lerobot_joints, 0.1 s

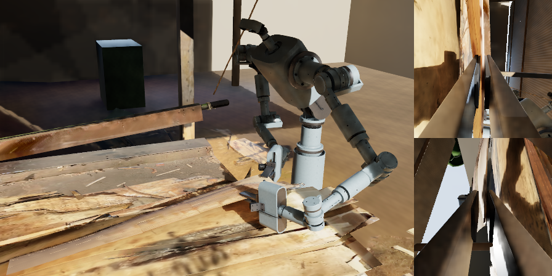R joints 133 -116 6 52 -102 -41 17, 261 338 185, 71 70 -1, -1 -1 -100, 9. L joints -120 -39 86 -77 -139 84 14, 430 502 217, 31 -94 -10, 3 -10 99, 4. Camera 1007 1670 906, -33 -88 -34, -94 35 0
{"right_j1.pos": 133.2, "right_j2.pos": -115.5, "right_j3.pos": 5.8, "right_j4.pos": 52.5, "right_j5.pos": -102.5, "right_j6.pos": -40.6, "right_j7.pos": 17.4, "right_grip.pos": 10, "left_j1.pos": -120.0, "left_j2.pos": -39.1, "left_j3.pos": 85.5, "left_j4.pos": -76.7, "left_j5.pos": -139.0, "left_j6.pos": 83.7, "left_j7.pos": 14.2, "left_grip.pos": 5}

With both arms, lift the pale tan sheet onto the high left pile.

{"right_j1.pos": 133.7, "right_j2.pos": -115.6, "right_j3.pos": 5.0, "right_j4.pos": 52.4, "right_j5.pos": -100.9, "right_j6.pos": -41.0, "right_j7.pos": 17.8, "right_grip.pos": 0, "left_j1.pos": -120.6, "left_j2.pos": -38.9, "left_j3.pos": 86.3, "left_j4.pos": -75.9, "left_j5.pos": -139.3, "left_j6.pos": 84.0, "left_j7.pos": 13.1, "left_grip.pos": 0}
